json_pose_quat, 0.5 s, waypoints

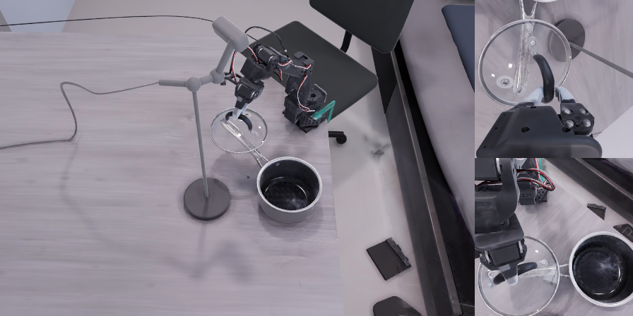R 239 2 194, 50 -1 -86, 82 33 47, 13. Camera 653 504 930, -37 -45 -81, -77 64 0
{"arm": {"position": [0.239, 0.002, 0.194], "rotation": [0.215, 0.559, 0.788, 0.146], "gripper": 0.013}}

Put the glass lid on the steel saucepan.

{"arm": {"position": [0.230, 0.138, 0.177], "rotation": [0.162, 0.335, 0.909, 0.188], "gripper": 0.000}}
